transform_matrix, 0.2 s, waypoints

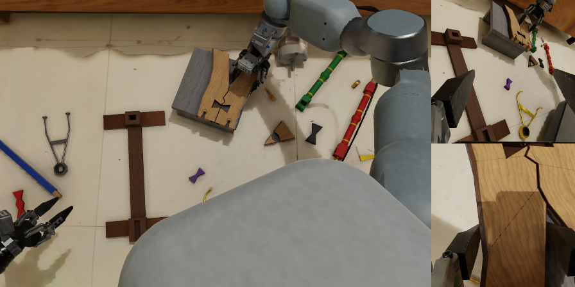R 443 -232 114, -28 44 -86, 84 55 1, 62. L 290 324 291, 37 -85 -37, -57 -52 64, 77. Camera 93 13 1203, 20 -9 -98, -41 -91 0
right matrix: -0.471 0.838 -0.275 0.443 0.714 0.545 0.439 -0.232 0.518 0.010 -0.855 0.114; gripper: 0.062
left matrix: 0.733 -0.571 0.370 0.290 0.027 -0.520 -0.854 0.324 0.680 0.636 -0.366 0.291; gripper: 0.077

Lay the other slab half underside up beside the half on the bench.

right matrix: -0.471 0.838 -0.275 0.445 0.714 0.545 0.439 -0.237 0.518 0.010 -0.855 0.122; gripper: 0.069
left matrix: 0.734 -0.570 0.371 0.290 0.025 -0.522 -0.852 0.324 0.679 0.635 -0.369 0.291; gripper: 0.078
